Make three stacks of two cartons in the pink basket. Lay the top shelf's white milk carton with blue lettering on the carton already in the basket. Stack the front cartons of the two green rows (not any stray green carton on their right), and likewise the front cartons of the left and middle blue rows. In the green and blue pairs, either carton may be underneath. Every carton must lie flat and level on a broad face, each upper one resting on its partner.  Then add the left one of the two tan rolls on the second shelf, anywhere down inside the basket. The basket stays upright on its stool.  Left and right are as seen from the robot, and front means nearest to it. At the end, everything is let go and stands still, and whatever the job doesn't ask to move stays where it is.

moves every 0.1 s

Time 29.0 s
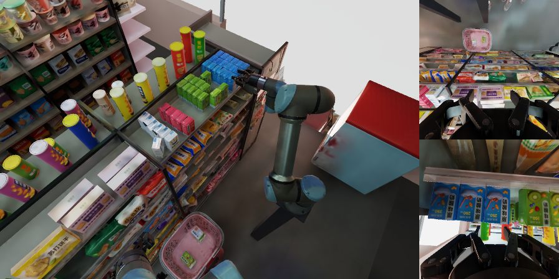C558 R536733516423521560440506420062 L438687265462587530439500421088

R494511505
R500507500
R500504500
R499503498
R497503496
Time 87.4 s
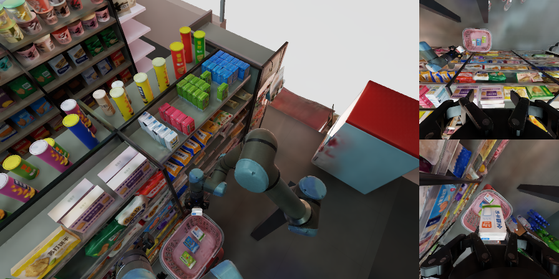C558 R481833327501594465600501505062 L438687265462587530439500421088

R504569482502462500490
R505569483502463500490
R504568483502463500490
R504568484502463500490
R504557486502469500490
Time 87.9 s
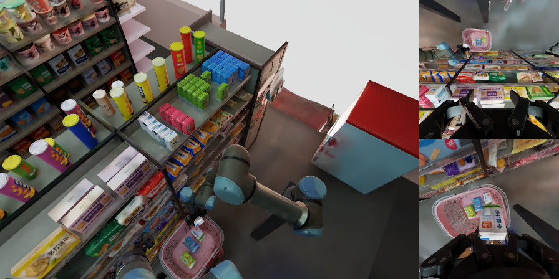C558 R482863320518595475580501560062 L438687265462587530439500421088

R504547489501474499490
R503525494501486499490
R502512497500494499490
R502501500
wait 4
R500515498506500507490
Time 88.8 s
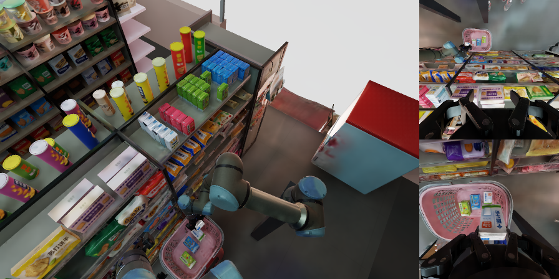C558 R483873318522595480568500573062 L438687265462587530439500421088

R500530496512500513490
R500548493521500521490
R499555493524500525490
R500560491526500527490
R500560492526500527490
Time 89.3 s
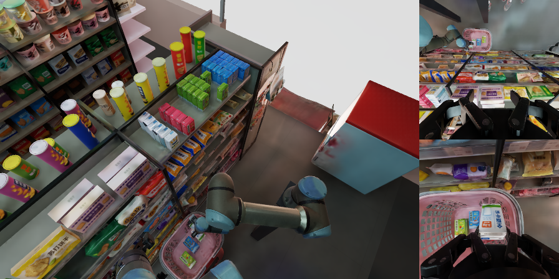C558 R482895315487598513568500573062 L438687265462587530439500421088

R499564492524500525490
R499568493523500524490
R500572495515500516490
R501574497510500510490
R500564500503500504490
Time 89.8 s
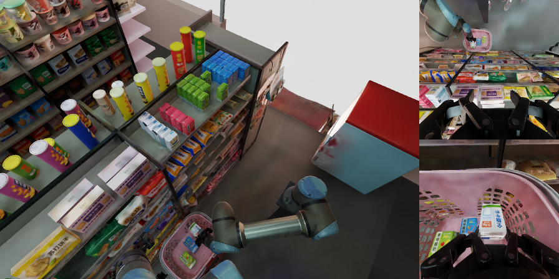C558 R482926312461584537569499573062 L438687265462587530439500421088

R501555500
R501537500
R500527500
R502516498498500497490
R504513496496500495490
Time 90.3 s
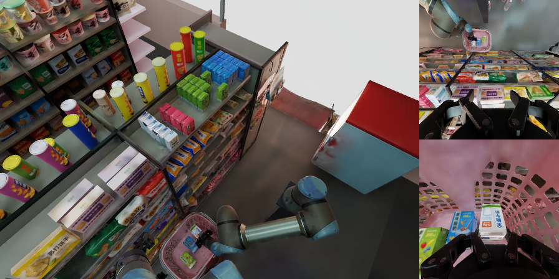C558 R482941312462585536568499573062 L438687265462587530439500421088

R507512494495500494490
R505511494495500495490
R504511495494500494490
R504512495494500494490
R502511496494500494490
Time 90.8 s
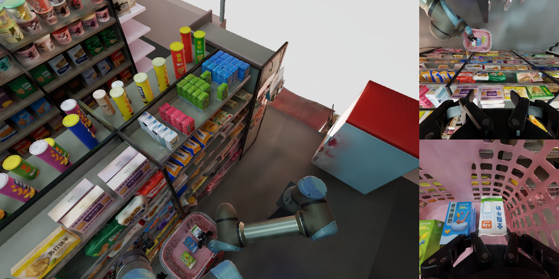C558 R485947310470591529568499573062 L438687265462587530439500421088

R502512496495500494490
R501508498496500496490
R499503499
R498499500500500501514
R499499500500500500510
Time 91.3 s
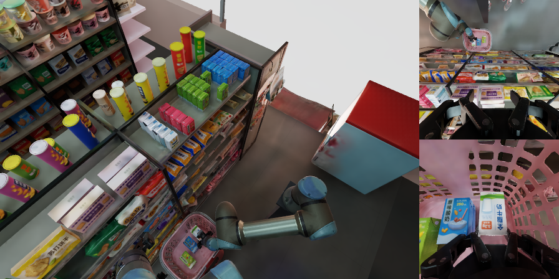C558 R485949309474593525568499573065 L438687265462587530439500421088

R499499500500500500510
hold
hold
hold
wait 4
R500485500
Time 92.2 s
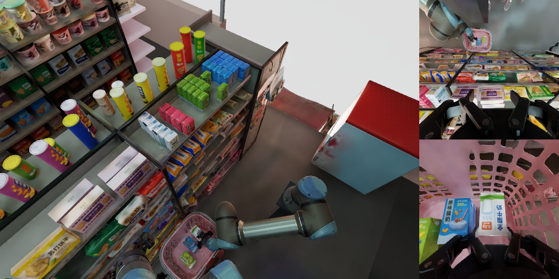C558 R485949309475593525568499573072 L438687265462587530439500421088

R500470500
R500447500
R500437500
R500427500
R499426500
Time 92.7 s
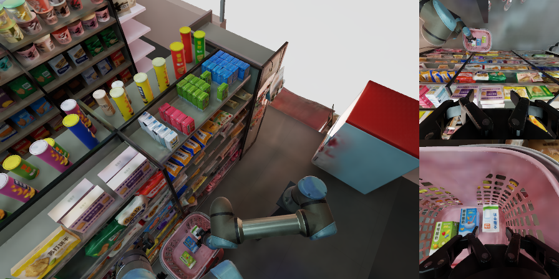C558 R485923309475593525568499573072 L438687265462587530439500421088

R500424500
R500424500
R503426506498505500500
R505427512497509500500
R510431525493517499500
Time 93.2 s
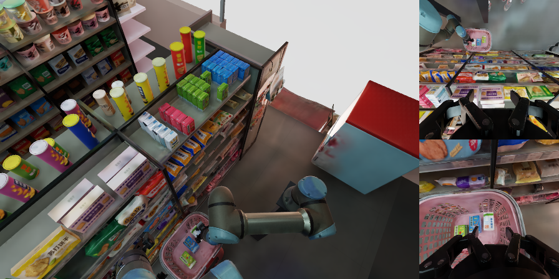C558 R487889312476594524574501568072 L438687265462587530439500421088

R513434532491521499500
R518443544488528499500
R520449548486531499500
R521456552485534498500
R521457552485534498500
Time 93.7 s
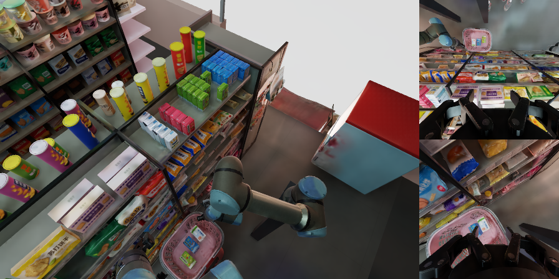C558 R495864332487598513596509526072 L438687265462587530439500421088

R521458553485535498500
R522458554485535499500
R522458555486534499500
R523459556487533500500
R524460558488532500500
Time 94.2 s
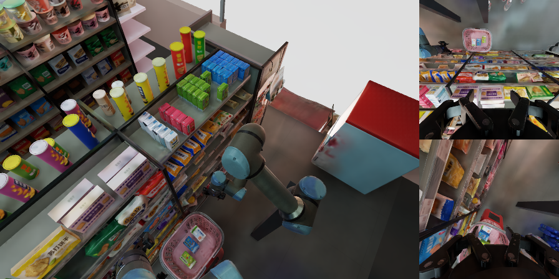C558 R505845358491599496595507471072 L438687265462587530439500421088

R524461559489531501500
R524462560491529502500
R525463560492528502500
R526465561493526503500
R526466561494525503500
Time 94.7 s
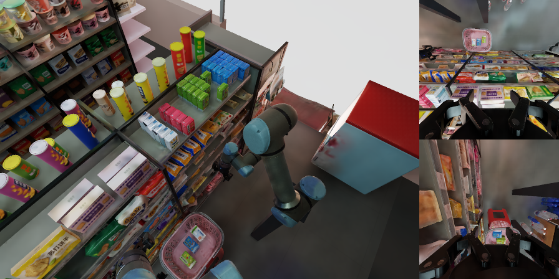C558 R516828386484598488573504432072 L438687265462587530439500421088

R526467562496523504500
R526468562497523503500
R526469564498522504500
R526469564499522504500
R527469564499521504500
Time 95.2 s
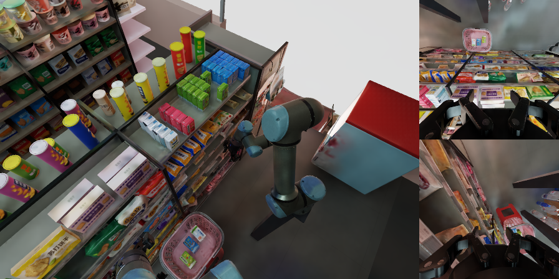C558 R528813415474596492544504410072 L438687265462587530439500421088

R526469564499521504500
R527469564498521504500
R526469564498521504500
R527469564498522504500
R526470564499522504500
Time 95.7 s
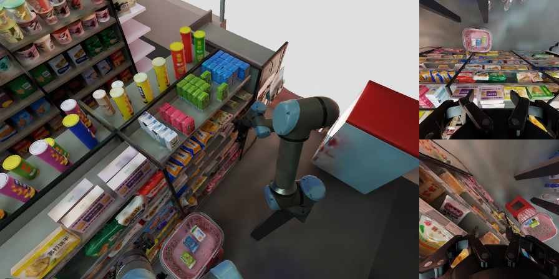C558 R540799444466594499511503401072 L438687265462587530439500421088

R527469564499522504500
R526469564499521504500
R525470565498521504500
R523472566498521504500
R516480569498520504495
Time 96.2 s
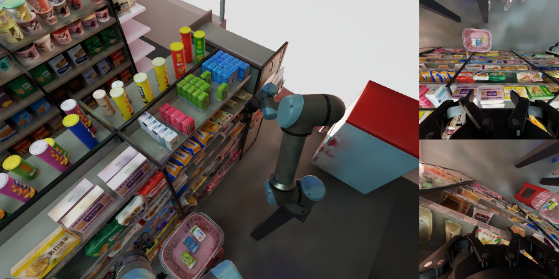C558 R552785474462592510477501403072 L438687265462587530439500421088

R509486572499519503495
R497496572499516502488
R491502570499515500492
R487506555499511500489
R489506543500508500500
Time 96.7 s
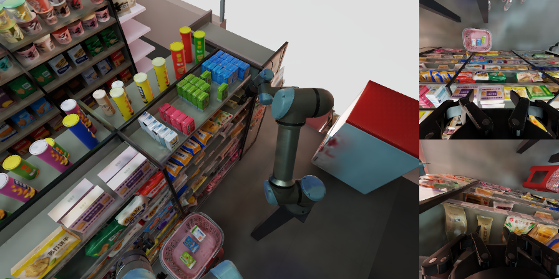C558 R550783505463591519455500411058 L438687265462587530439500421088

R494505521500504500500
R498504509
R500502499
hold
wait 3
R496512502
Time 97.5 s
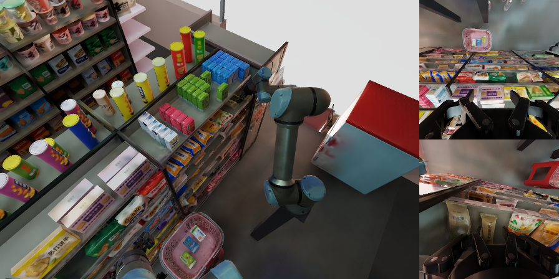C558 R549784508464591520453500412056 L438687265462587530439500421088

R492522505
R487532508499500500494
R486534509499501500494
R486533509500501500494
R488529507
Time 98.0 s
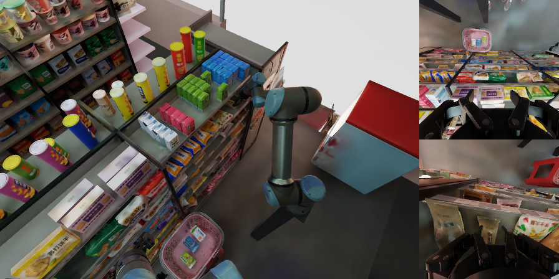C558 R543798511464591519452499412050 L438687265462587530439500421088

R491522506
R493518505
R496509503500500500465
R498503502500500500465
R500499501500500500466
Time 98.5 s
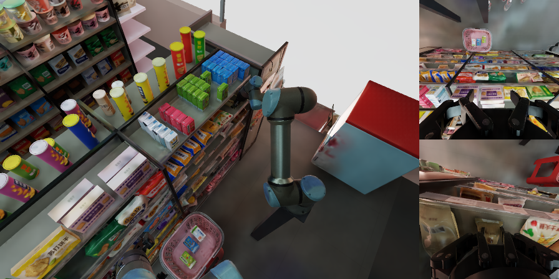C558 R541804513464591519452500412039 L438687265462587530439500421088

R500500501500500500476
R500500500500500500476
R500500501500500500476
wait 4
R504489498
R508478496
R518470486500505500490
R524471477500511500490
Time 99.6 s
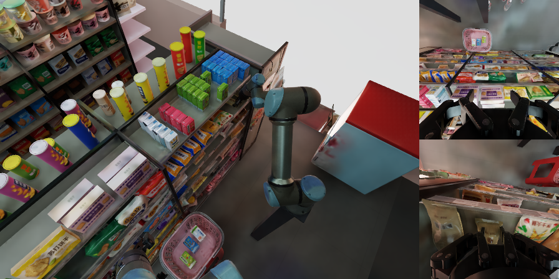C558 R545797510465591520449499414038 L438687265462587530439500421088

R534478465500518500490
R538484460501521500490
R546489454501517500490
R549490453501512500490
R554491452500506500490
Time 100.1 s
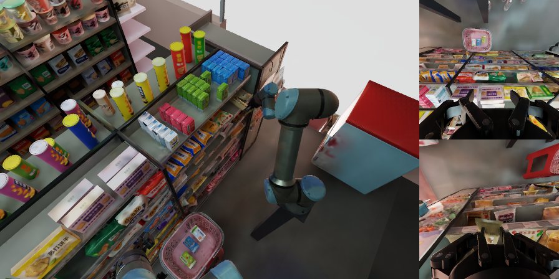C558 R564791490471592528429499429038 L438687265462587530439500421088

R554493451500503500490
R553494449
R551494447501498500490
R532498440501487500490
R513502436501477500490
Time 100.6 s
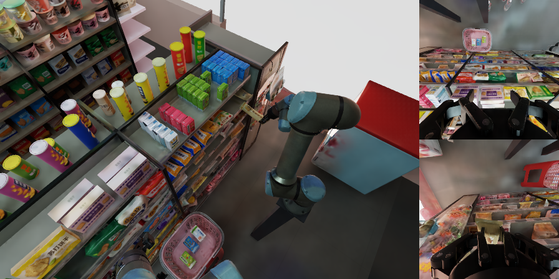C558 R585790465469592526435500424038 L438687265462587530439500421088

R485508439500467500490
R472510446500464501490
R461511451500462501490
R461511452501463501490
R459512452501463500490
